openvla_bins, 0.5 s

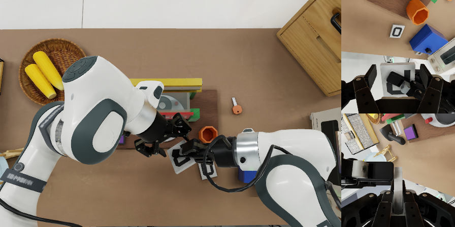R 19 112 605, -86 13 49, 48 49 73, 11. L 15 93 610, 49 49 72, 82 -54 -19, 77. Camera 870, -1 -13 -99

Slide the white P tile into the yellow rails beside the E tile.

156 93 147 86 136 149 1 127 123 127 143 115 137 224
